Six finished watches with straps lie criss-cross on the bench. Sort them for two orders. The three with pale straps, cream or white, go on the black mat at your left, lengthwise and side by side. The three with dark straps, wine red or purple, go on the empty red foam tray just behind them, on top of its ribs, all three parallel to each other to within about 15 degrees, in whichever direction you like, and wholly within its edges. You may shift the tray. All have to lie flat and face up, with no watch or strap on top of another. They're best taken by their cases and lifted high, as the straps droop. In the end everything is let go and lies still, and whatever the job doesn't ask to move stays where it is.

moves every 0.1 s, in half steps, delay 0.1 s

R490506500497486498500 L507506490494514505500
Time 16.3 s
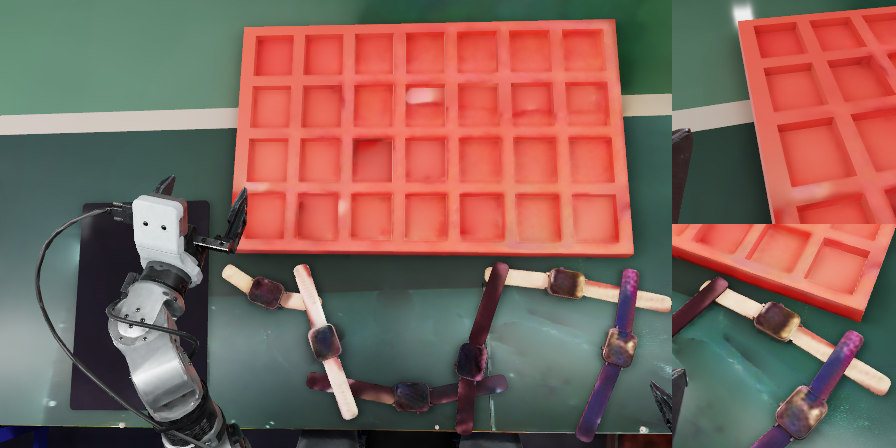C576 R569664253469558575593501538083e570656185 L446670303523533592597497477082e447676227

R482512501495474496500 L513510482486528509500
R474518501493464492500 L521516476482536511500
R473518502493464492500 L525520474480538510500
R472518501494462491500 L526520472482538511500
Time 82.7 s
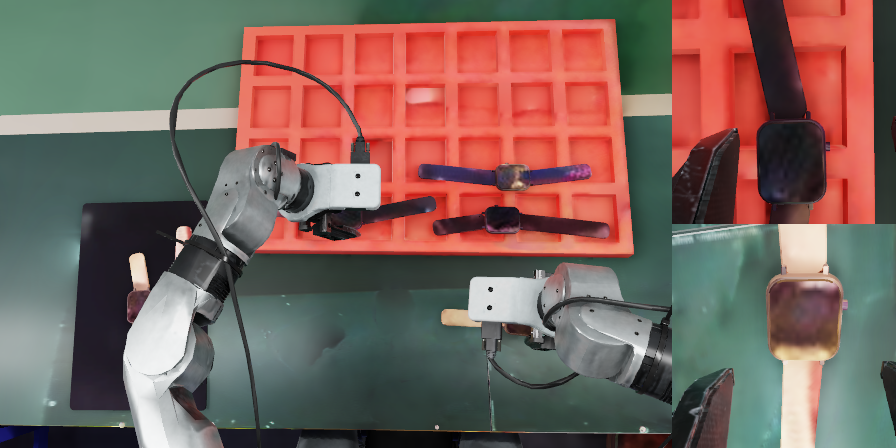C576 R539697267493600499511502599049e571637242 L489690298551586499496501400049e448642255

R504474495 L534490485
R504474495 L532490487497504498500
R504474495 L534490485
R501482496 L524492491
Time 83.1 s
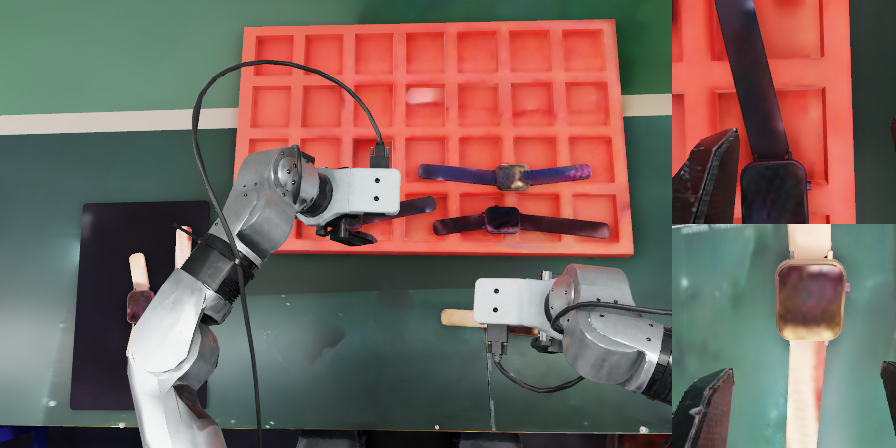C576 R540694266493600499511502599049e572635241 L494689296551586497494500400049e449642256

R502484494 L523496490498502499500
R506484492 L526498489498504499500
R510480490 L532500487
R508478489 L532500487498504499500
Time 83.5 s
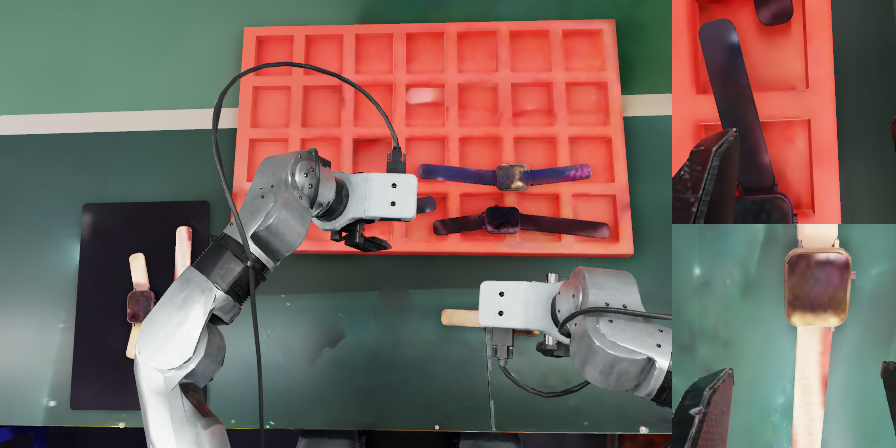C576 R541692265493600498511502599049e573633239 L498689294551586494492498400049e451642257

R506478489 L534500485
R506480489 L534500485497504500500
R508480489 L531500486
R506484492 L524498491
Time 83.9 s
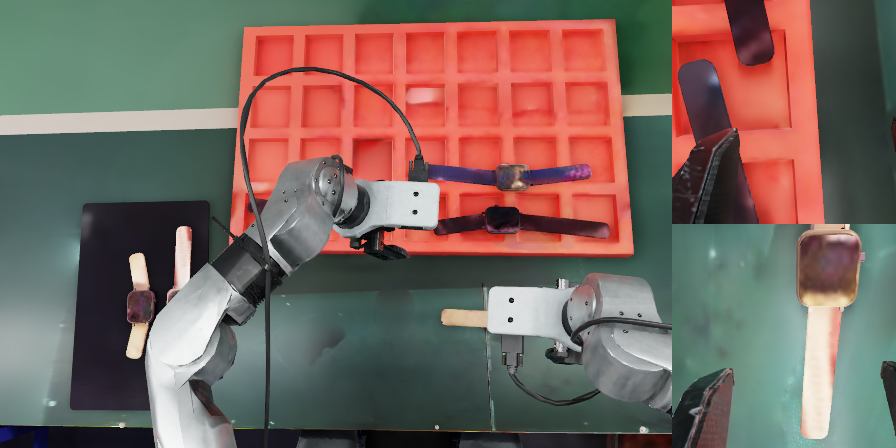C576 R543688262494600499512502599049e575630237 L504690291551586491490496401049e453642257

R504486491500500500505 L522498491
R506486489499500502505 L527498488500502500500
R511482488 L531500483
R511482488 L532500484e517512501
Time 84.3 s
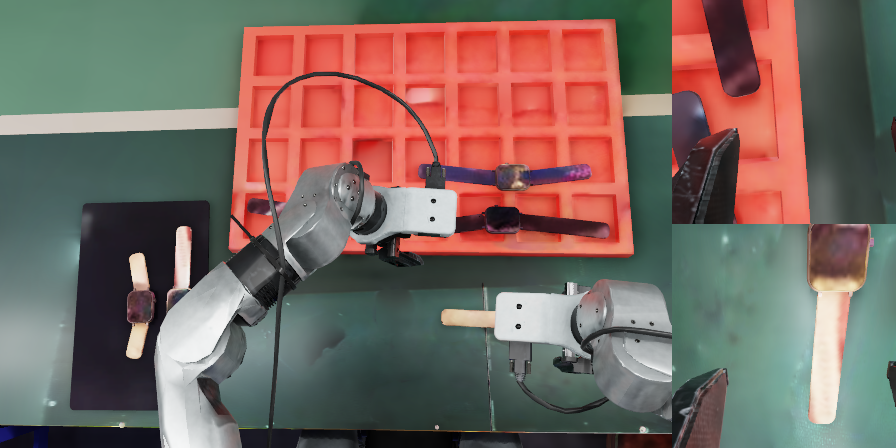C576 R544686261494600499511502599054e576628235 L507690289550586491490496401049e455643258

R508484486 L531500483500502500500
R509486484 L532498487
R511486483 L528498489501502498500
R507490488 L522498491
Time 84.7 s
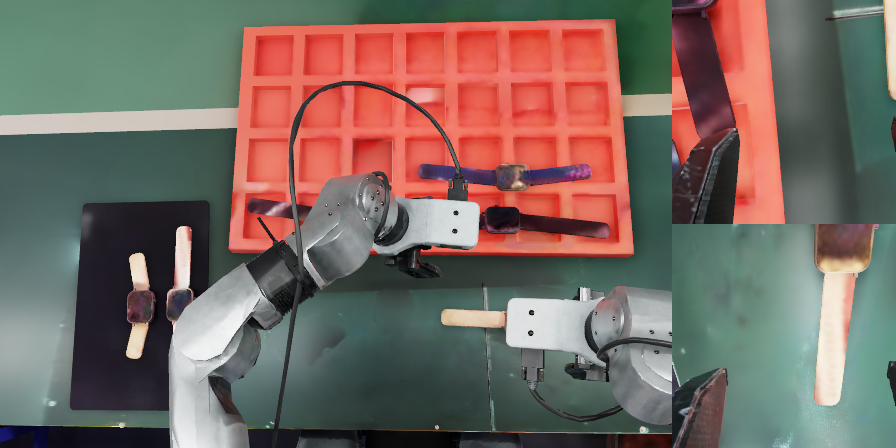C576 R546683259493600499511502599054e578626232 L513691285550586489488494401049e458644258

R505490486 L522498491
R508490486 L524500488502500501500
R512486484 L531500483
R509486484 L531500483
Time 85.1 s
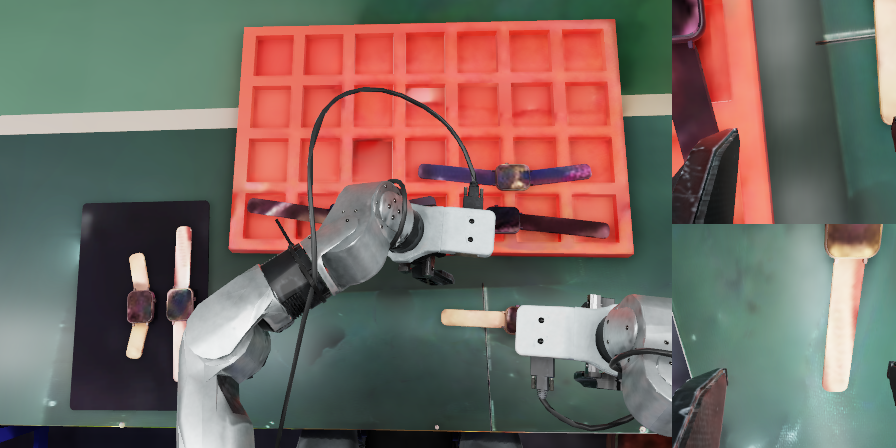C576 R548681257493600499511501599054e579623228 L517692283549587489488494401049e461645258

R509486484 L531498483
R511486483 L532496481
R511486483 L532496481501502498500
R505492486 L524496488
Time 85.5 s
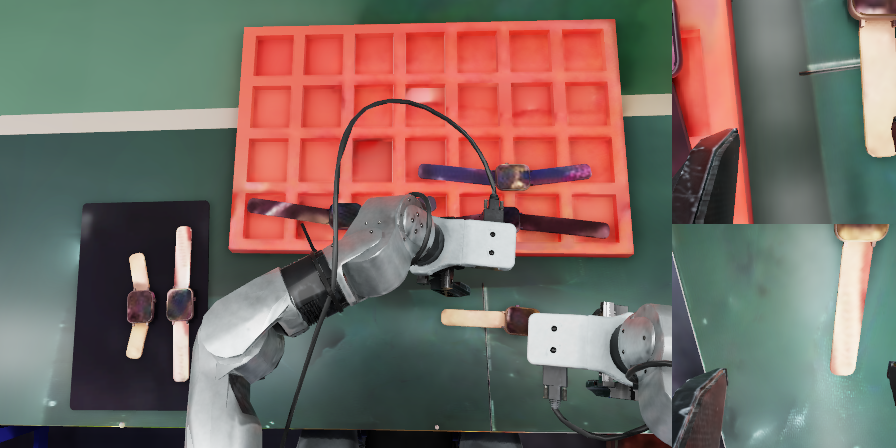C576 R550679255493600499511501599054e579621224 L521692280548587489488494401049e464645258

R505492486 L524496488
R508490486 L525498487
R512486484 L529498482503498500500
R511488483 L530498480
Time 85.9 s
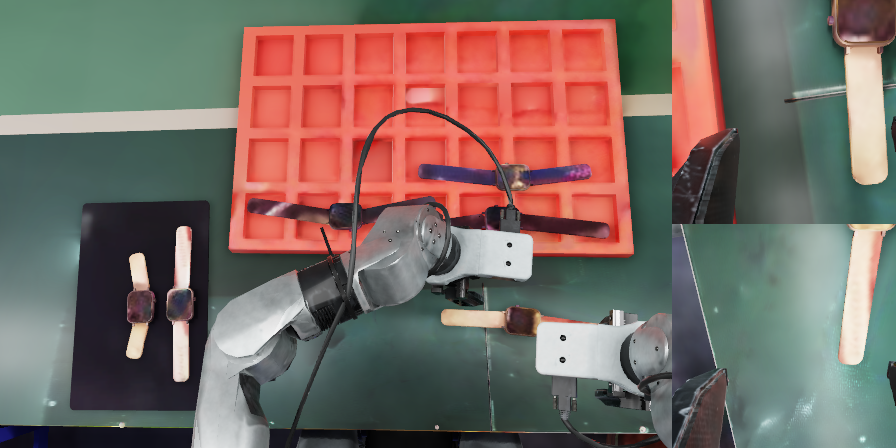C576 R551677253493600499511501599054e579618221 L525693277547587489487495401049e467646258

R511488483 L530498480
R511488483 L529498482501500498500
R509490484 L526500482
R507492488 L524500485
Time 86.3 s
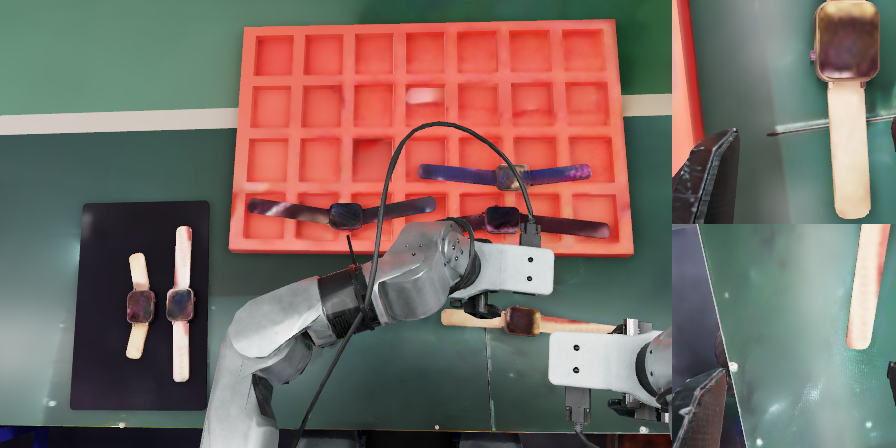C576 R553674251493600500511501599054e579615216 L529693274546588490487496401049e470647258

R505492486 L521502489501498498500
R507492488 L518506489
R507492488 L516508489
R506494489 L514508491
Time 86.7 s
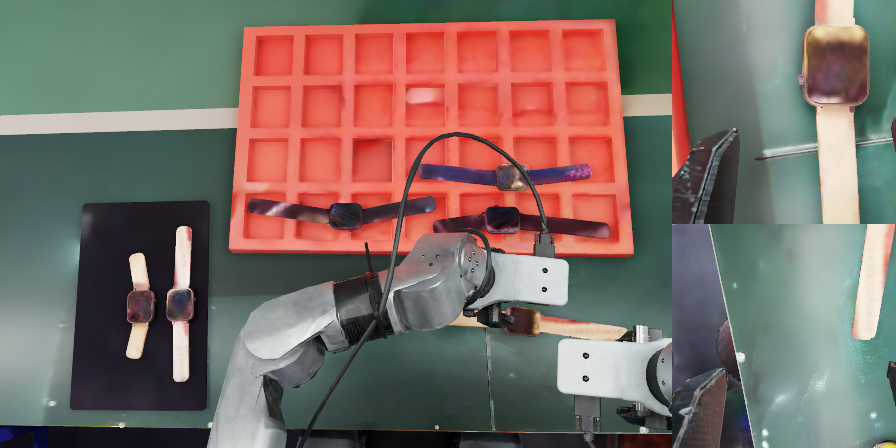C576 R555672249493600500510501600054e578612212 L533694272546588491488496401049e473648257

R507494488 L514506491
R506496489 L513506492501500498500
R506498489 L513506492
R504498491 L512506494
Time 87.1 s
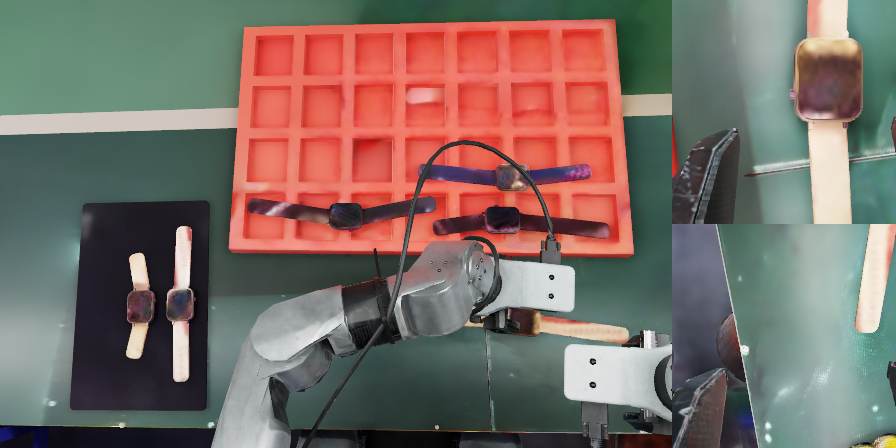C576 R555671248493600500510501600054e577611210 L535695270546588491488497401049e475649257

R507496490 L510506493
R506496492 L510506493
R506496492 L508506493
R506496492 L510508493
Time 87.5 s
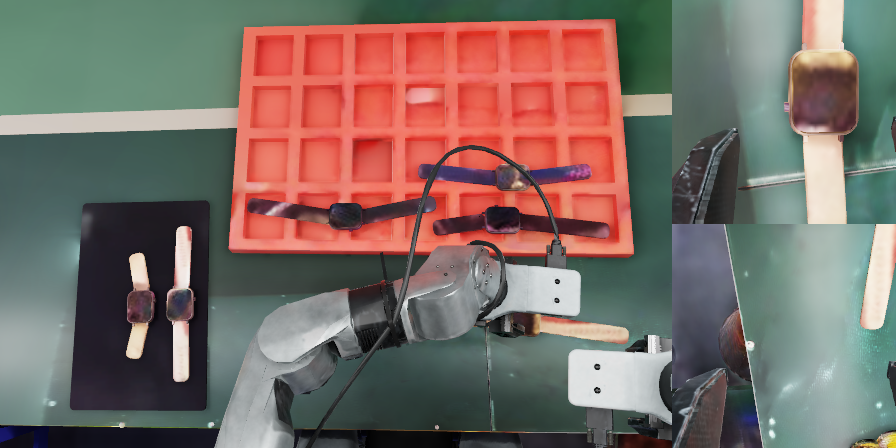C576 R556670247493600499509501600054e577610208 L536696269546588491488496401049e476649256

R508496493497506500500 L510508493
R506496492 L509508494502500501500
R506498492 L509506494
R506496492 L509506494
